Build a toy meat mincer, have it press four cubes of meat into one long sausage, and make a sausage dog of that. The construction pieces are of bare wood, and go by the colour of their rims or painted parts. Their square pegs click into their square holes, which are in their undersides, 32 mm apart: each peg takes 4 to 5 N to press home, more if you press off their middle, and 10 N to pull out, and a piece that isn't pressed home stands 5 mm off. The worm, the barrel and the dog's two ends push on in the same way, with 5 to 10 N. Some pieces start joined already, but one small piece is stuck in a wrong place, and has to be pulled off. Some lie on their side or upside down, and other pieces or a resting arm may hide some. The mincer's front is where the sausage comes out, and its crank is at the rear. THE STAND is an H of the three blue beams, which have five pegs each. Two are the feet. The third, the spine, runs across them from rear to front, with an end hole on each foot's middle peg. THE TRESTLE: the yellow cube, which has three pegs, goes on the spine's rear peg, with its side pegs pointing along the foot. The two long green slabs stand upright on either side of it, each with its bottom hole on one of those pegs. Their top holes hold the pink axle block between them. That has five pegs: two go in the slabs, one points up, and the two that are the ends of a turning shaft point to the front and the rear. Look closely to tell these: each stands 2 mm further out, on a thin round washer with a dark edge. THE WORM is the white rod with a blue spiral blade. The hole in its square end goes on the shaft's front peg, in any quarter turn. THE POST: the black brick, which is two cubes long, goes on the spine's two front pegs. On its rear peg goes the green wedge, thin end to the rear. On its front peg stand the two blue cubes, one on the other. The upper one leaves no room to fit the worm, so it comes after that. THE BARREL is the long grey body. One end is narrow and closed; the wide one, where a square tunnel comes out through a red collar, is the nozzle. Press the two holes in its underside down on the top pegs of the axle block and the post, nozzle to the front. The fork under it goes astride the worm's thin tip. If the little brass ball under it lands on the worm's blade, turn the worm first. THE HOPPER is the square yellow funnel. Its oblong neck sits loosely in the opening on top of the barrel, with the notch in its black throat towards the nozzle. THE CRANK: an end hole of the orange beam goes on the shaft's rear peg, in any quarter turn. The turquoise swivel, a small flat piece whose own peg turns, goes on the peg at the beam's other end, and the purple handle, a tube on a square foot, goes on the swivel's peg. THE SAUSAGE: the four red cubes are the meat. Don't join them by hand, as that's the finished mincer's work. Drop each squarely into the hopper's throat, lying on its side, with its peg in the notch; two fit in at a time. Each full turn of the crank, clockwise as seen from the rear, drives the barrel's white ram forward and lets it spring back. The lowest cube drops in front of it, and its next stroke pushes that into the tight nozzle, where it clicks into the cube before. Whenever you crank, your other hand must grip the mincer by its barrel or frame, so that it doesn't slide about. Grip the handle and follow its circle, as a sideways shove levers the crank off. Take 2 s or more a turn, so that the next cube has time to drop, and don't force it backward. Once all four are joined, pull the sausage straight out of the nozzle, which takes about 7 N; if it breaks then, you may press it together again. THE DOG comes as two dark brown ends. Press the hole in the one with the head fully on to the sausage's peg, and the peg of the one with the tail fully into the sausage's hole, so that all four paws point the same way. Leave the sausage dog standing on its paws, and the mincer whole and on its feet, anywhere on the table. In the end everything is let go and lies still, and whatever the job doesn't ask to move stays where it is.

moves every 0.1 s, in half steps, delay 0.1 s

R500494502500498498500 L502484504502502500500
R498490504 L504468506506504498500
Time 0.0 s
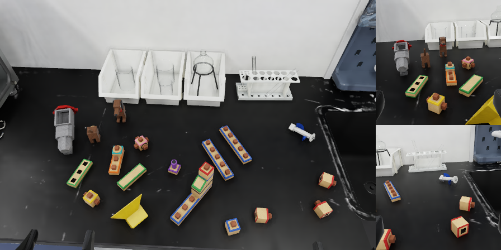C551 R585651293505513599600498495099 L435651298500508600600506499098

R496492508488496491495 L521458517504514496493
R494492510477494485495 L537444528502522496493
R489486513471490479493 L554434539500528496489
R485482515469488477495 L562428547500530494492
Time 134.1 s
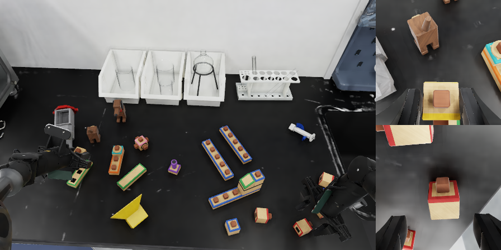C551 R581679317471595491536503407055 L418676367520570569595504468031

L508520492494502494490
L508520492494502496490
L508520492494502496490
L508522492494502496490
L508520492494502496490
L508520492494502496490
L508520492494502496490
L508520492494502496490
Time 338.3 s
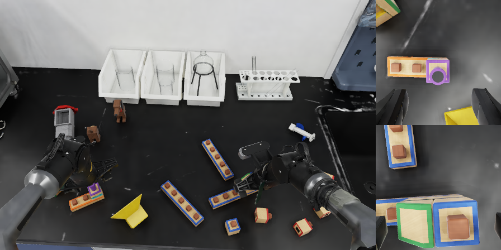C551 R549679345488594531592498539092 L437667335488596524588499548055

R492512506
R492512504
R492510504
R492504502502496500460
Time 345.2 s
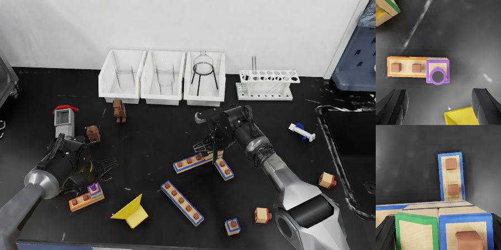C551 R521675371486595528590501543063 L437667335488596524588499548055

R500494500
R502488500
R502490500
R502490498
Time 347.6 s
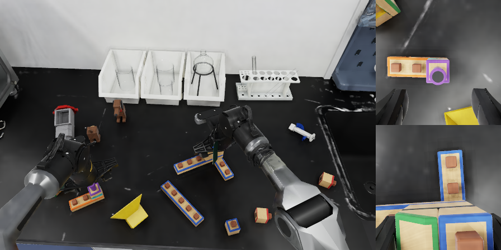C551 R521676371487595527590501543063 L437667335488596524588499548055

R502452506512500501490
R506458502510498500490
R506464496508498500490
R508472492506498498490
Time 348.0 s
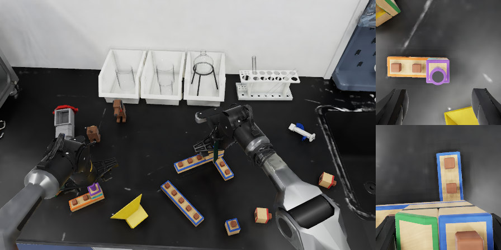C551 R521674370487595528590500543063 L437667335488596524588499548055

R506472498508498498490
R502470504510498500490
R502468506510498502490
R500466508510498502490
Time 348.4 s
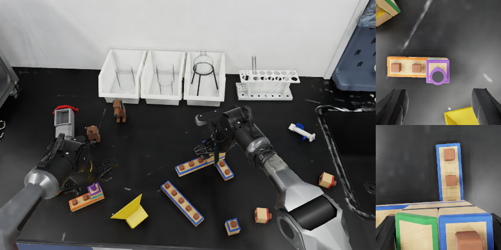C551 R522675369488596526590499544063 L437667335488596524588499548055

R500466508510498502490
R500466508510500504490
R500466508510500504490
R500466508510500502490
R500466508510500502490
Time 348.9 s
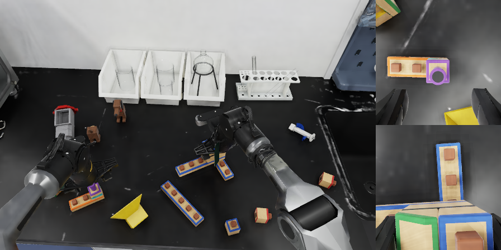C551 R522675369488596526590499544063 L437667335488596524588499548055

R500466508510500504490
R500466508510500504490
R500466510510500504490
R500468510510500502490
R499462514512498503490
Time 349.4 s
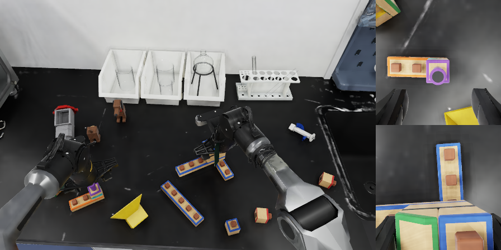C551 R522675369488596527590499544063 L437667335488596524588499548055

R497456518516498505490
R497462518516498505490
R499466516514498505490
R501468512512498503490
R500468510510500504490
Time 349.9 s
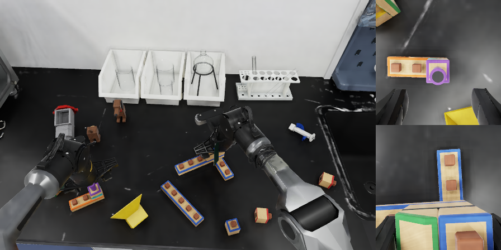C551 R521674370487595529589498545063 L437667335488596524588499548055

R500466510510500504490
R500466510510500504490
R500466510510500504490
R500466510510500504490
R500466510510500504490
R500470510508500504490
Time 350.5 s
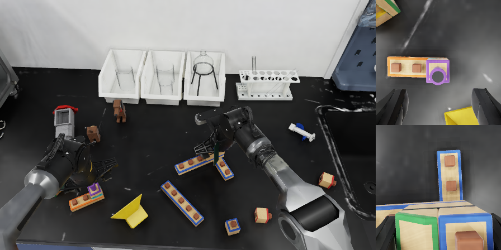C551 R521673370487594531589498545063 L437667335488596524588499548055

R502480508506500502490
R504490506
R502492506
R504494506
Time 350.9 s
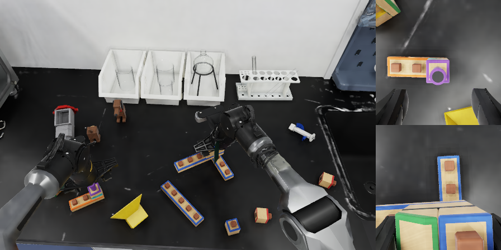C551 R521671371486594532589498545063 L437667335488596524588499548055

R504494506
R504494504
R504494504
R504494504
R504496504
R504496504
R504496504
R504496504
R504496504
R504496504
R504504504
R506512504500502498490
R506512502
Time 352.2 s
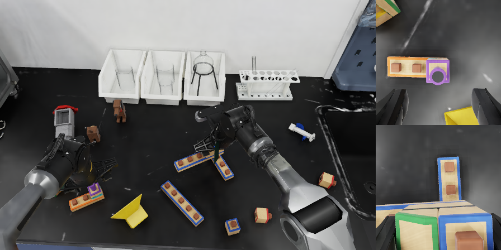C551 R521671371486594532589498545063 L437667335488596524588499548055

R506514502
R504518502498502500490
R504520502
R504516502498502500490
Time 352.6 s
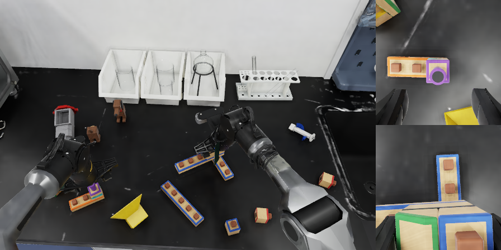C551 R521673371486594532589497545063 L437667335488596524588499548055

R504518502
R504516502
R504516502
R502514502
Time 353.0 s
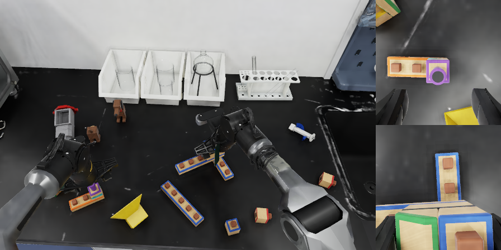C551 R522675370487594532589497545063 L437667335488596524588499548055

R502510502
R502508502
R502508502
R502510502
R502508502
R502508502
R502510502
R502508502
R502508502
R502508502
R502508502
R502508502
R502508502
R500508500
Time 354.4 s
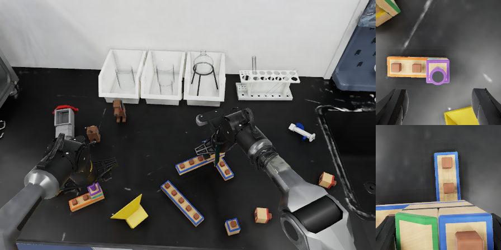C551 R522675371487594532589497545063 L437667335488596524588499548055

R500504500
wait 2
R498498498
R498492498
R498490498
R496486496
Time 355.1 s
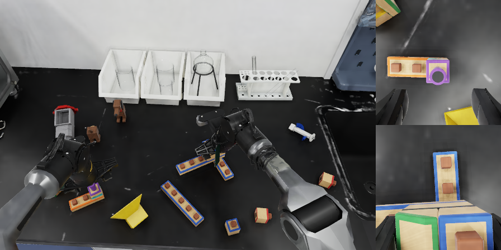C551 R522675371487594532590497545063 L437667335488596524588499548055

R494488492496500500490
R494490490
R494498492
R494506492
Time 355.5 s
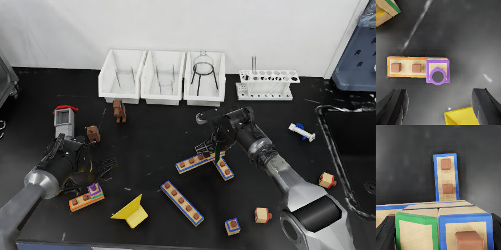C551 R522674371487594532589497545063 L437667335488596524588499548055

R494508494
R494510494
R496512496
R496512496
R496508496
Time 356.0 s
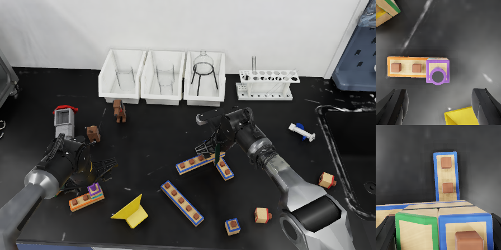C551 R522675371487594531589498545063 L437667335488596524588499548055

R496506496
R496504496
R496502496
R496502496
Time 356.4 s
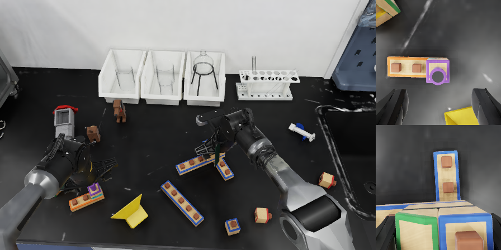C551 R522676371487594531590498545063 L437667335488596524588499548055

R496502496
R496502496
R496500496
R496500498
R496500498
R496500496
R496500496
R496500498
R496494496
R496488496
R494486494
R492484494
R492490492
R492496492
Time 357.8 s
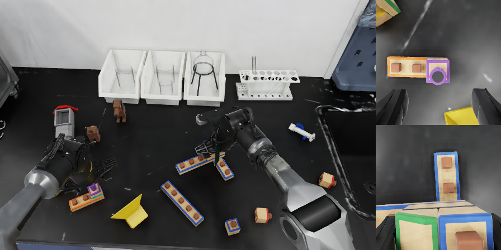C551 R522674371487594531589498545063 L437667335488596524588499548055

R494504492
R494506494
R496508496
R496506498
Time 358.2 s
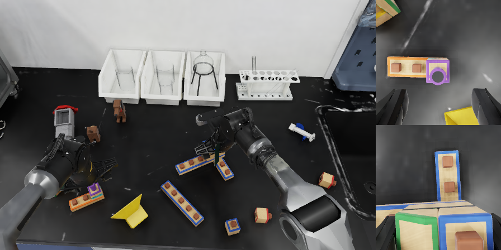C551 R522675371487594531589498545063 L437667335488596524588499548055

R496506498
R496504496
R496504496
R496502496
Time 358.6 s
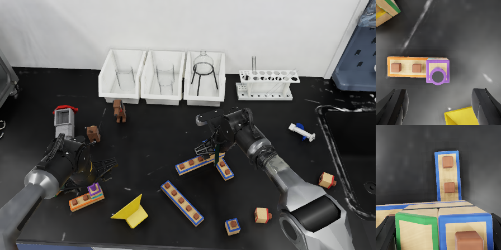C551 R522676371487594531589498545063 L437667335488596524588499548055

R496502496
R496502496
R496500496
R496500496
R496500496
R496500496
R496500496
R496500496
R496500496
R496494496
R498490496
R498486496
R498482496
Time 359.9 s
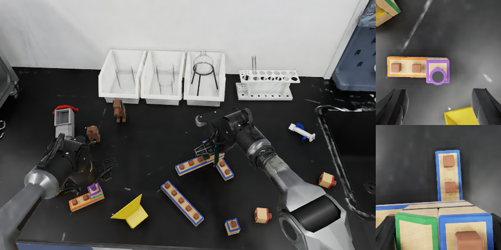C551 R522676370487594530589498545063 L437667335488596524588499548055

R496486498
R496492498
R498500498
R498504498
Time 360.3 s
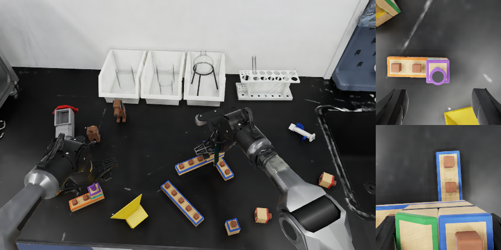C551 R522675370487594531589498545063 L437667335488596524588499548055

R498506498
R498504500
hold
hold
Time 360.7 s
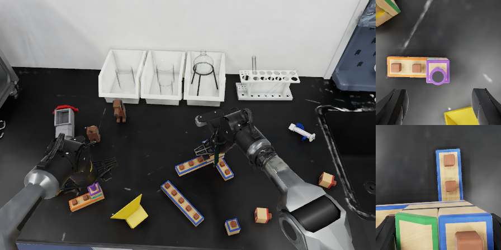C551 R522676370487594530589498545063 L437667335488596524588499548055

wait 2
R500502500
hold
R500502502
R498502504
R498500502
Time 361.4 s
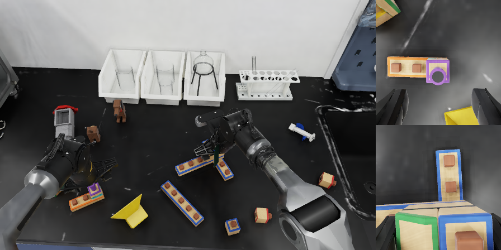C551 R522676370487594530589498545063 L437667335488596524588499548055

R496500500
R496498496
R498498494
R502498494
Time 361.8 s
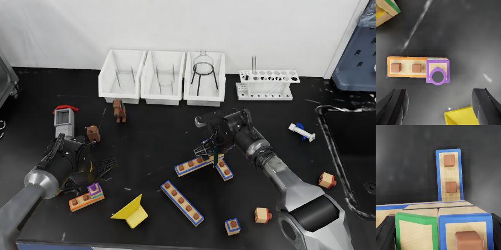C551 R521677370487595530589498545063 L437667335488596524588499548055

R504494496500502500490
R506494498
R508494498
R508494502
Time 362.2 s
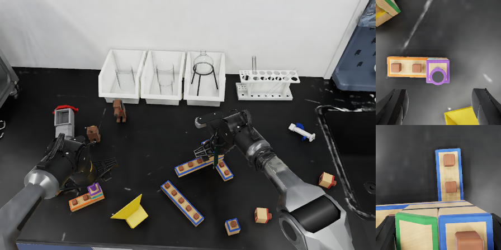C551 R521677370487594530590498544063 L437667335488596524588499548055

R508494504
R506494504500498500490
R506494506
R504494506
R502494504
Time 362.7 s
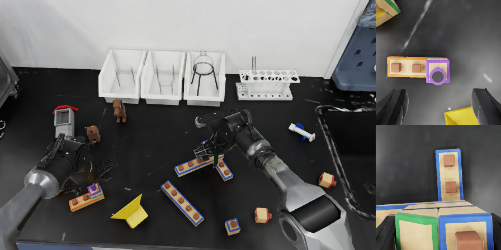C551 R521677370486594530590499544063 L437667335488596524588499548055

R502498502
R506500500498502498490
R506500500
R504498500
R504498500
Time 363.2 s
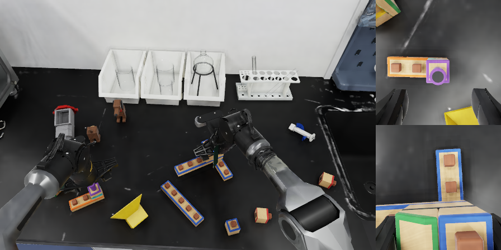C551 R521677370486594530590499544063 L437667335488596524588499548055

R504498500
R504498500
R504498500
R504498500
R504498500
R504498500
R504498500
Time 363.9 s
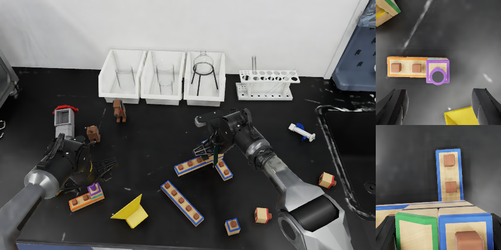C551 R521676370486595530590499544063 L437667335488596524588499548055

hold
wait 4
R502504500
R502508498
R504516494496500498490
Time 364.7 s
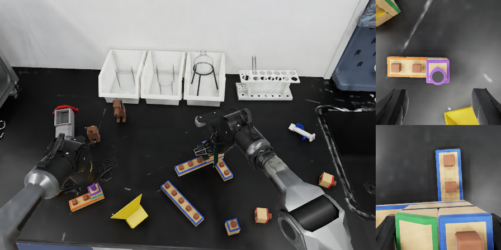C551 R521677370487595529590499544063 L437667335488596524588499548055

R504522494
R506524492494500498490
R505530488492500496490
R507538486490500496490
